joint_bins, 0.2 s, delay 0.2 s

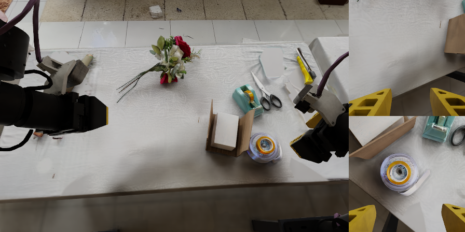R joints 13 64 56 -65 -9 -26, 212 -235 150, 25 22 -94, 65 -76 0, 67. L joints -4 73 68 -68 28 -5, 247 214 193, 22 -49 -84, -11 -87 48, 38. Camera 71 76 556, 44 -5 -90, -6 -100 3

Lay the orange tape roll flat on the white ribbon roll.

128 128 128 128 128 128 184 128 128 128 128 128 128 105
